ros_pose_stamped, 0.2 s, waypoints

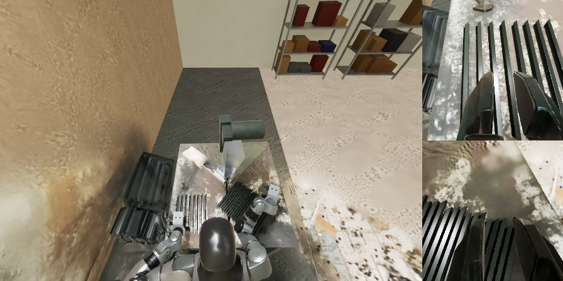R 325 -296 135, 63 -30 -72, -43 -90 0, 24. L 232 193 112, 80 -4 -59, -5 -100 0, 18. Camera -53 14 1055, 66 1 -75, -1 -100 -3
right_pose: {position: {x: 0.3255, y: -0.2965, z: 0.1355}, orientation: {x: 0.904, y: -0.203, z: 0.367, w: 0.082}}
right_gripper: {position: 0.0236}
left_pose: {position: {x: 0.2316, y: 0.1926, z: 0.1124}, orientation: {x: 0.892, y: -0.023, z: 0.451, w: 0.012}}
left_gripper: {position: 0.0181}

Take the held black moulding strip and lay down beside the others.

finished: true
